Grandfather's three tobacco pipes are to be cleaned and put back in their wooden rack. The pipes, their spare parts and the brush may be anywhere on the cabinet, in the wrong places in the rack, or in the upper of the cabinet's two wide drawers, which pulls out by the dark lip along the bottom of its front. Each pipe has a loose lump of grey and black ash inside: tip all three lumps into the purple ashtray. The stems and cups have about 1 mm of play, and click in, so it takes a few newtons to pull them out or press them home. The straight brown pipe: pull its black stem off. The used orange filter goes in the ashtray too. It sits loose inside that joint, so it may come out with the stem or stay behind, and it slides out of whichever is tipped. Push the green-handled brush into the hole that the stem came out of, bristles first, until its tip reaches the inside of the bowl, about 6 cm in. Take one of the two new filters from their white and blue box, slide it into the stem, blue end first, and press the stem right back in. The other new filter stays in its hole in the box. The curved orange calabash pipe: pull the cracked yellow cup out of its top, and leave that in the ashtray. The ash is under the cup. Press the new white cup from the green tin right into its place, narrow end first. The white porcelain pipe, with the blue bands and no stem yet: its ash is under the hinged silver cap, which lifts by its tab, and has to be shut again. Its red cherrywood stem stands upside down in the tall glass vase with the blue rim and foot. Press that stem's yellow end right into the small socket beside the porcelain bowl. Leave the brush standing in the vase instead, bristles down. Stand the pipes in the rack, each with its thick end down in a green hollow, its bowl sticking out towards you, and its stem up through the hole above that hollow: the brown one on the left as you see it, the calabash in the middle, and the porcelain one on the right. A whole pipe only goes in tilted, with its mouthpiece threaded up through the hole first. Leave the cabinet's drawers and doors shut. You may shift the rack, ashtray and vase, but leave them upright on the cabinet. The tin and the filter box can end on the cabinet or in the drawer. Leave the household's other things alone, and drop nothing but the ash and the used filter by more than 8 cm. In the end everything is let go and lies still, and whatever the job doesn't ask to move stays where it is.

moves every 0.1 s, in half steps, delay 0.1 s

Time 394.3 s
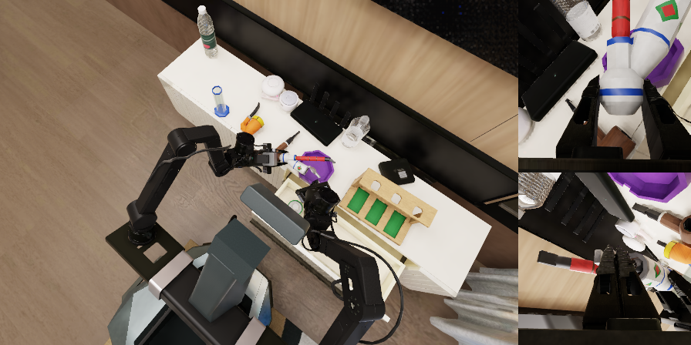C571 R549711312524554581417554488000 L528715336595528514501544410034

R491474486
R497488500
R496496498
R494500500
R494498500
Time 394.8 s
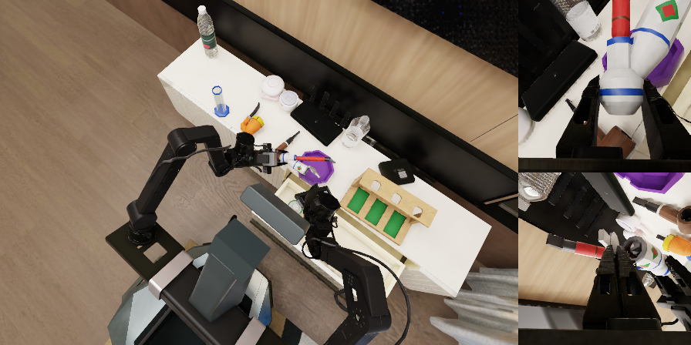C571 R548707309523553581416554489000 L528715336595528514501544410034

hold
hold
hold
hold
L504520523507490505490
L507540546515480508490
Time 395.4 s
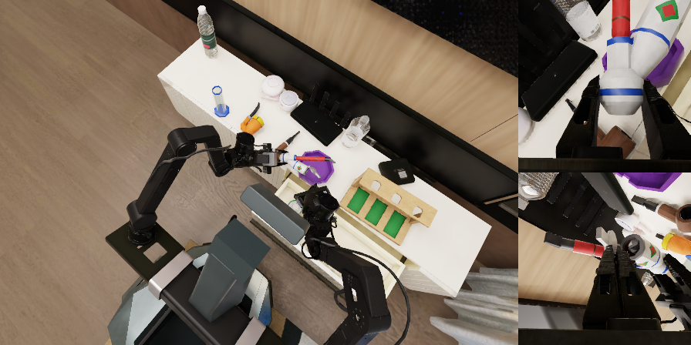C571 R548707309523553582416554489000 L528716337595528515502544410034

L514562566522470513490
L517574580524464516490
L516558562519472510490
L513538544512480505490
L509510524508490501490
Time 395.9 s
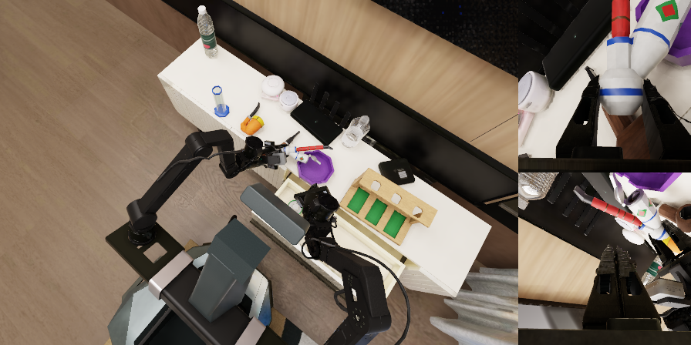C571 R548707309523553582416554489000 L530731351584535543516559421034

L508496509
L503492503
L503494503
L501496502
L501496502
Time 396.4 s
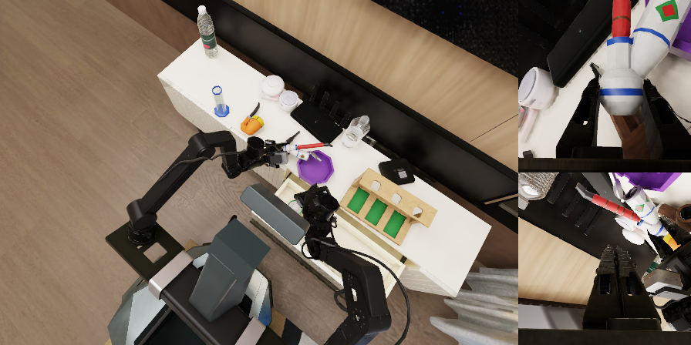C571 R548707309523553582416554489000 L530732353582534546518561423034

hold
hold
hold
L504486499504500515490
L509472495510502531490
L515454493511502535490
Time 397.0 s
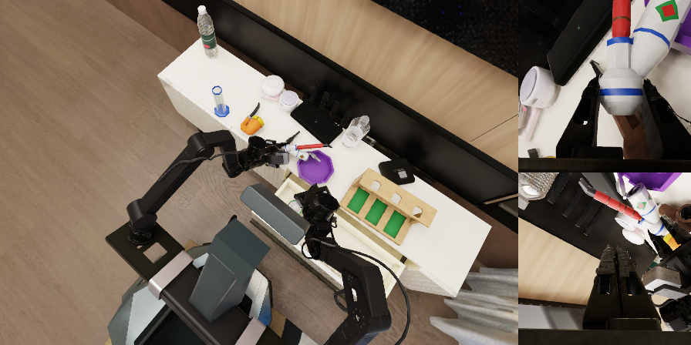C571 R548707309523553582416554489000 L530732353579539547512565425034

L515448496513500534490
L512458495511500535490
L512464493510502536490
L516468491511502538490
L522470492513502537490
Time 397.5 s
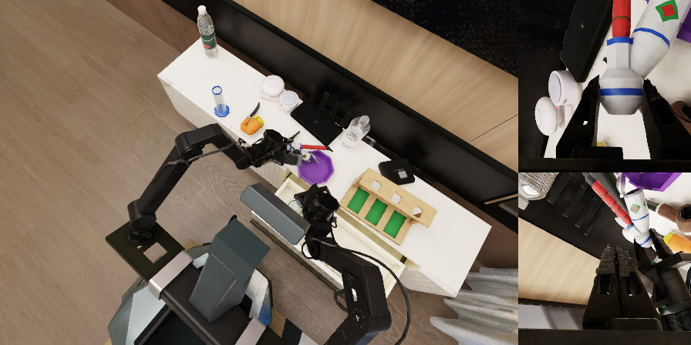C571 R548707309523553582416554489000 L532723353562558552488573433034

L525470489511502535490
L525472489510502536490
L525474489510502536490
L524472491513500537490
L518482493507500520490
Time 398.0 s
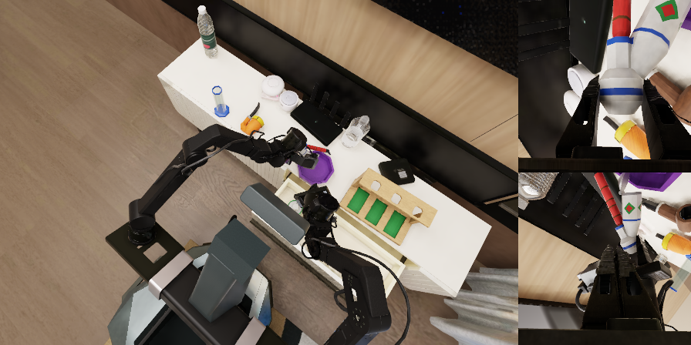C571 R548707309523553582416554489000 L536717351540570559463572441034

L512492493
hold
hold
hold
hold
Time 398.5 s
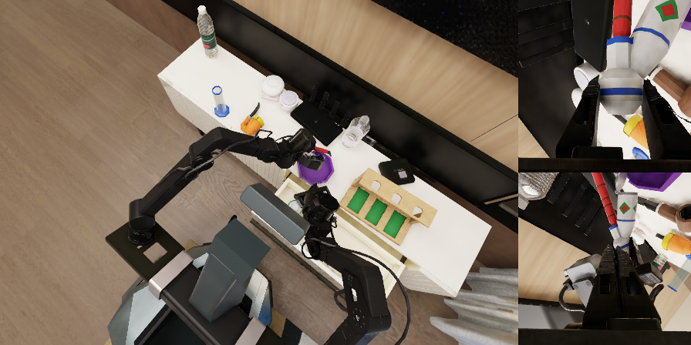C571 R548707309523553582416554489000 L539715350537570560459571443034

hold
hold
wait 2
R496506498495490488500 L498486501
R490510495489478475500 L500470503
R482516491485466463500 L500462500500502497490
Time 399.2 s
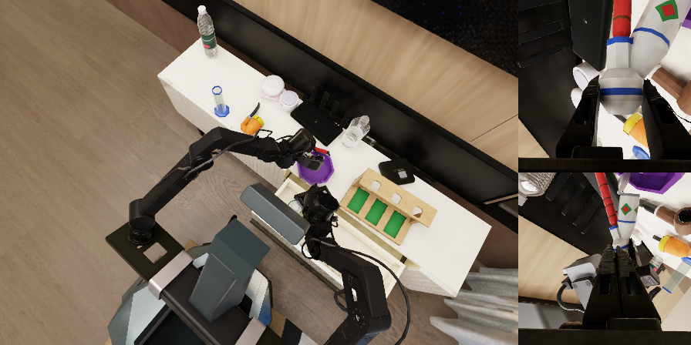C571 R548707309523553582421559484000 L538715350536571560458570442034

R478520490481458456500 L502462496500504497490
R478522490481458453500 L497476487494512502490
R478522490481458453500 L493490482491518505490
R478522490480458451500 L488492476490526506490
R478520490480458451500 L484492472488530507490
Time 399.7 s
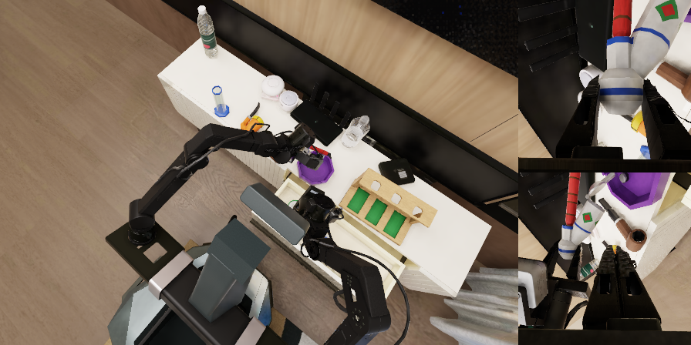C571 R544711306517557580463579451000 L538709348541574553451567444034

R479520491481458453500 L484490472486530509490
R479520491481458453500 L485490473486530509490
R479520491481460453500 L487492472485532507490
R477520491481458453500 L485490470487532506490
R477520491480458451500 L484490472487530506490
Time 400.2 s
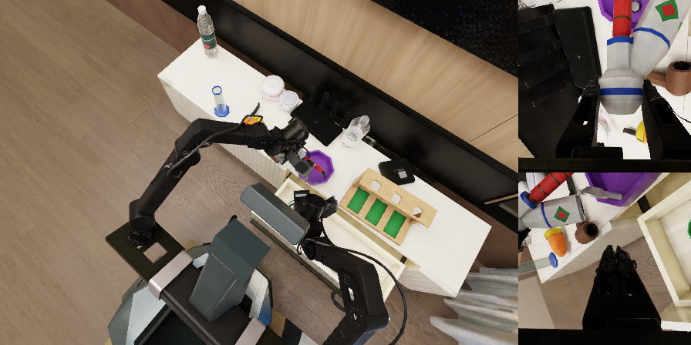C571 R539715303515563576522573435000 L534707339548583530432556453034

R479522491480458451500 L485490470485530507490
R477522491481458453500 L487492472486530509490
R477522491481458453500 L488496471486532509490
R479518494486468465500 L491500476490524506490
R485514497489480478500 L493502485491514505490
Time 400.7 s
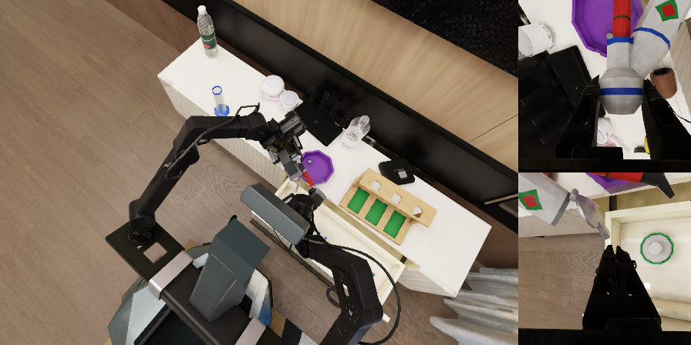C571 R535719301516568571571542444000 L531705332547588507418547468034

R492508499495490488500 L496502493495508504490
R496506501
R497504500
R497504500 L502504499
R499504498 L500504497
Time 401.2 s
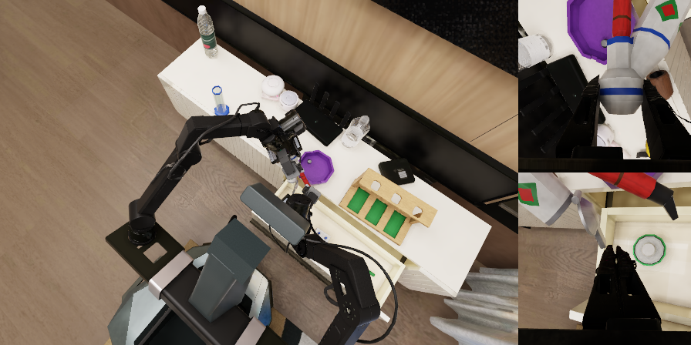C571 R534719301517569571577535447000 L530705331546589502415545471034

R499506498 L499504498
R500504500
hold
hold
hold
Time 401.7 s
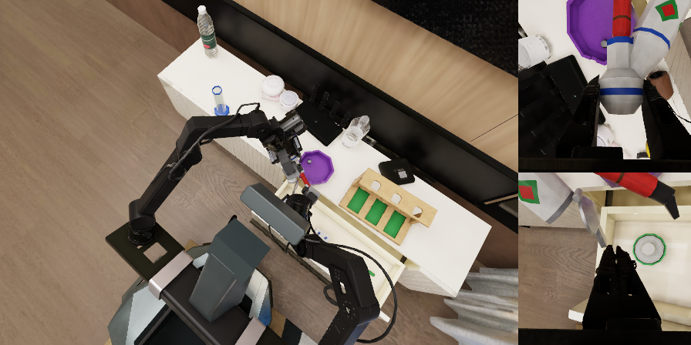C571 R534720301517569570578535447000 L530705330546589502415545471034

hold
R507520515497498503500
R512538529495498504500
R513542531495502504500
R506538526497504505500
R481520521500514513500
R462508517502522521500
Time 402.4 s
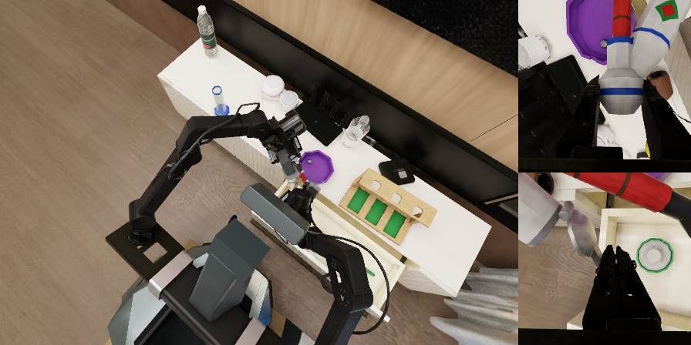C571 R535726306515571569575538445000 L530705331546589502415544471034

R455498515505522525500
R458492515505522525500
R469488519505524525500
R471484522507524523500
R482488515504512515500
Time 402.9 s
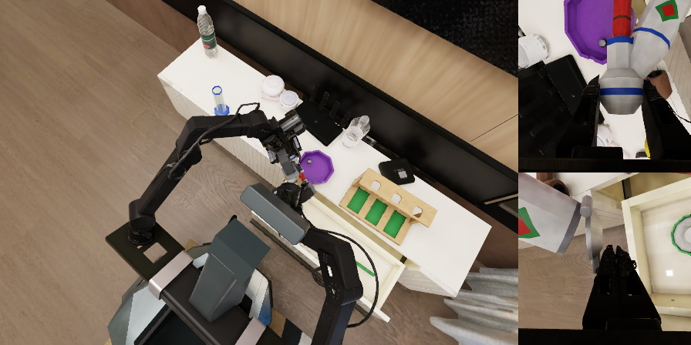C571 R527726310515572568551553432000 L530705331545589502415544471034

R488494507
R495496504
R497496503
R497496503
R497496503
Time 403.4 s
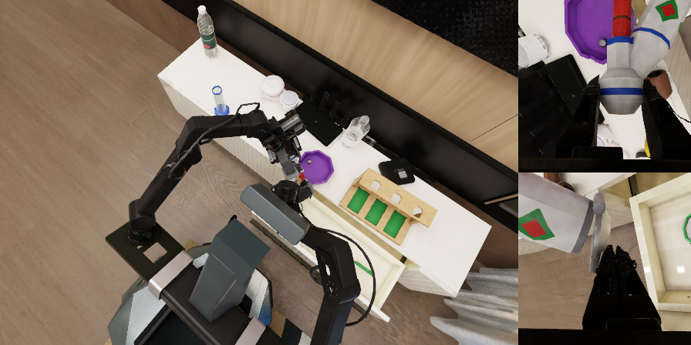C571 R526725311514572568547556431000 L530705331545589502415544471034

R497496503
hold
hold
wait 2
R497496505509512495500
R492492512516524491500
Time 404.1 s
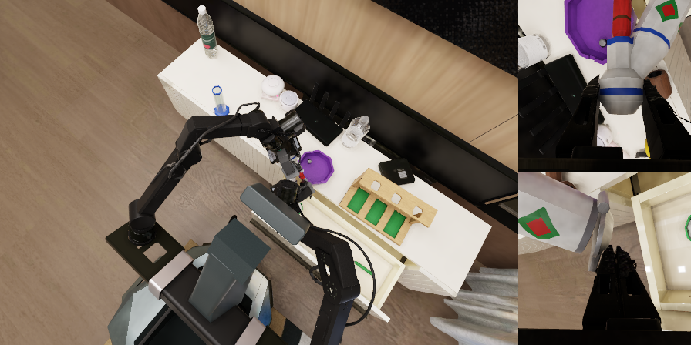C571 R526724312516571569546557431000 L530705331546589502415544471034

R485492513521526490500
R480494514521524490500
R483492511516518494500
R486490512512512498500
R494496505507506499500
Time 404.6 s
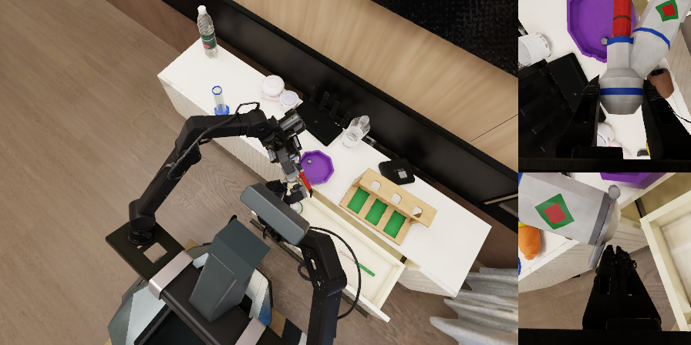C571 R524723314535559572537562431000 L530704331546589503415545472034

R500500500506502500500
R499498490
R496498480
R487478463
R480462449 L498498504
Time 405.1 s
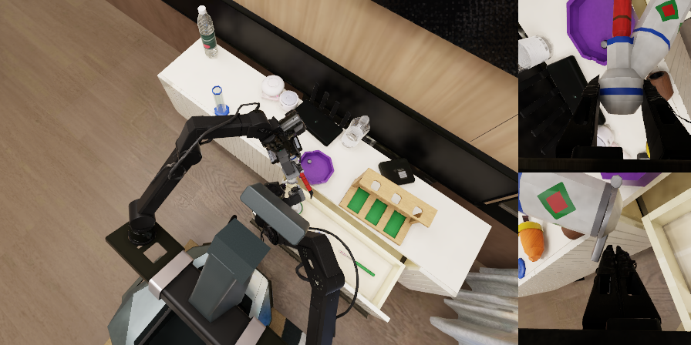C571 R523723312537557573536564432000 L530705330546589501415544472034

R486466465 L498496504
R496480485 L500496506
R503494497 L500496506
R506500498 L500496506
R506502498 L500498503
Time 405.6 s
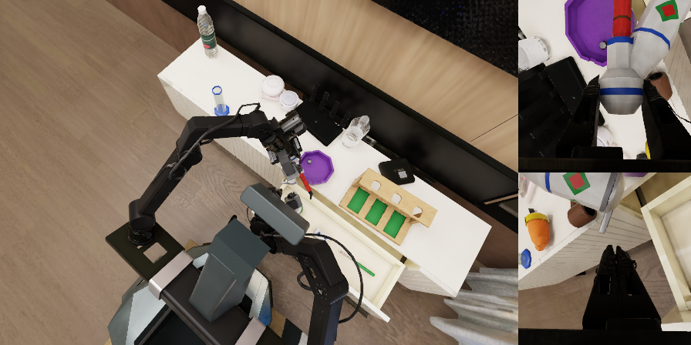C571 R519718307535557574536565433000 L530705330546589501415544472034

R506502498
R505500496
R504500499
hold
hold
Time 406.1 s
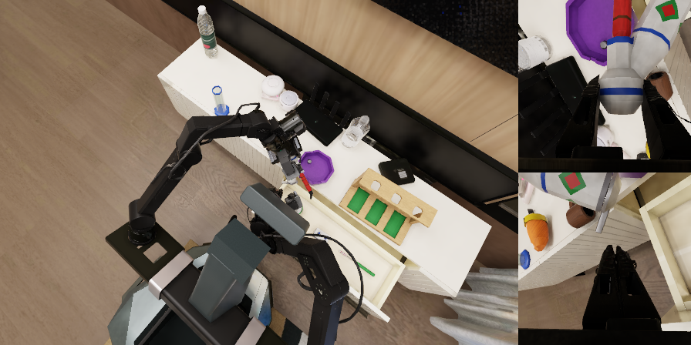C571 R520718306536557574536565433000 L530705330546589501415544472034

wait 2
R507484486508504509500 L501504492484492500490
R515468471514508520500 L501508483467486501490
R520446452520506530540 L505516475450480506490
R521428441524504535540 L505520472440476506490
R519426439526498533540 L507522471437476506490
R515430446526494531523 L505522472438476508490
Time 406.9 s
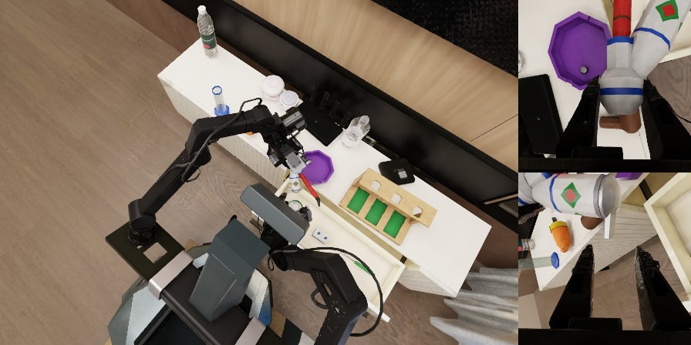C571 R524710297528554579517579441036 L531707324546585474421525444034

R520452462522498523509 L505520472437476506490
R526470478520502517500 L505522469437476506490
R539490496519510513500 L504522471437476506490
R554508505519516510500 L503522469436478507490
R550514507516518507500 L499518477451484507490
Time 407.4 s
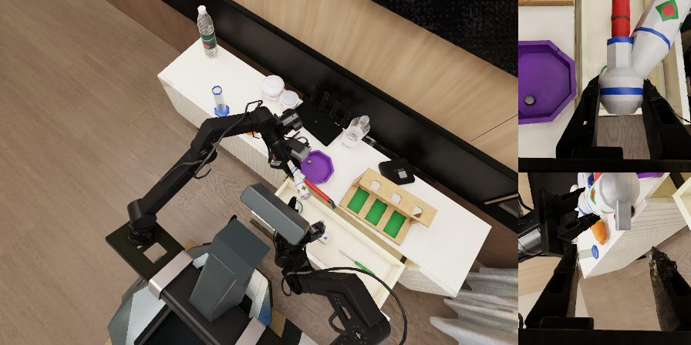C571 R530701292521541589501591458052 L533710316552562441436482425034

R541522505510516502500 L498514486470488505490
R518520503503506500500 L501508492484494500490
R504514502 L499500496
R497508500
R497506500
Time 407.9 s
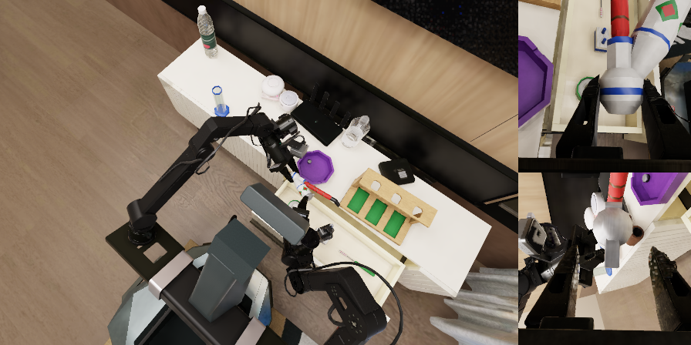C571 R537703293528535589495593465052 L533713313555552434443465426034

R497506500
R497506500
R497504500
hold
hold
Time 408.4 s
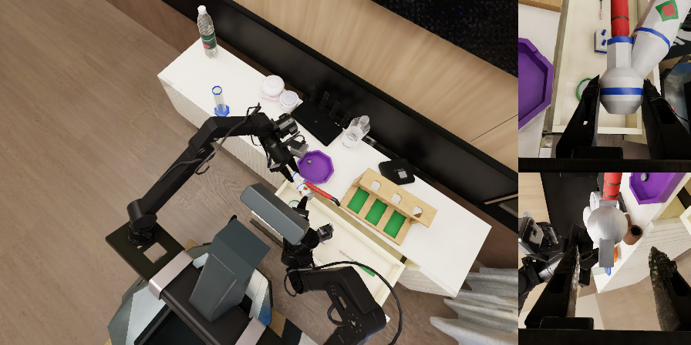C571 R536703293528536589496593464052 L533712313555551434443466426034

hold
R502500514
R502500530499498498500
R507506546
R513512552
R514514541
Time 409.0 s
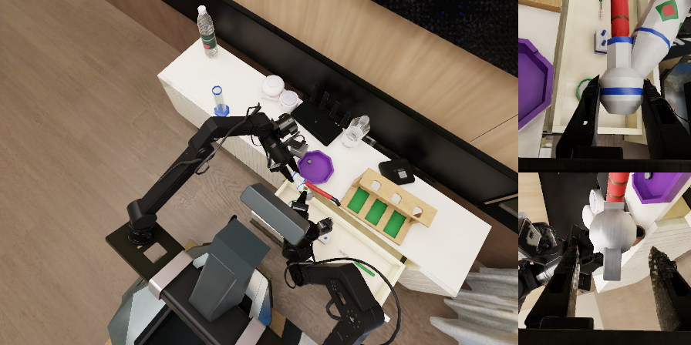C571 R537704299526536589496593464052 L533712313555551434443466426034

R510514528
R504506515497500500460
R502502506497500500460
R501498504500500500462
R501500502500500500469
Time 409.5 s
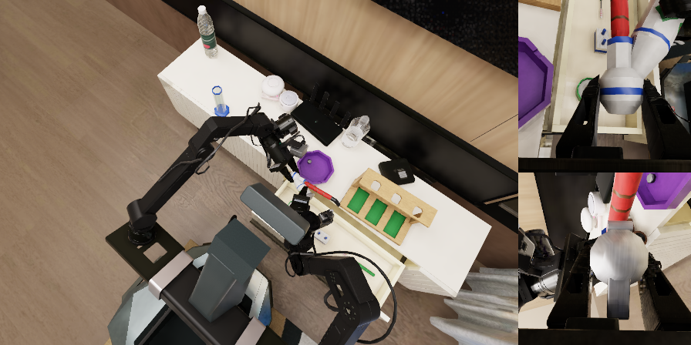C571 R538706303526537589496593463032 L533713313555551434443465426034

R501500502500502500469
R503500500500502500469
L500500500500500500520
L499500498500500500520
L498498501501500502516
R500494503 L498500504
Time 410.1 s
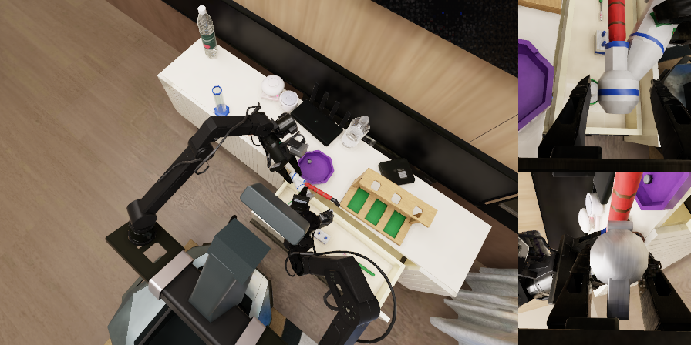C571 R538707303527538589497592462032 L533712313556550434442466426051

R524500485492492494490 L484492519
R548508467481482487490 L470482533
R587510448469476482490 L468482540
R609510437464472478490 L471484537
R622506431461474475490 L484494521
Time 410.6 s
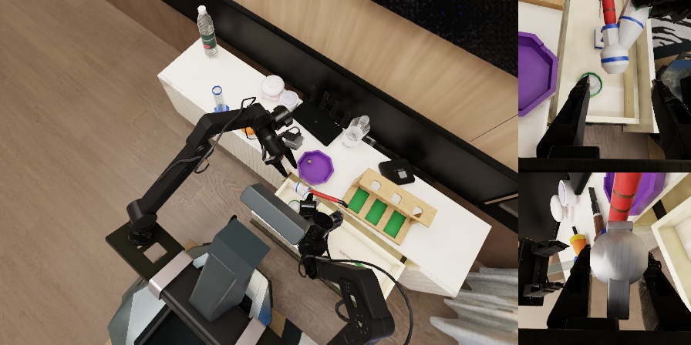C571 R546712297515552584513584447032 L528707318555551434442466426052

R625508428461474475490 L495502510
R624506432464474476490 L498506501
R624508432462474474490 L499508498
R621516432460474474490 L499508498
R618522432458474475490 L499508498
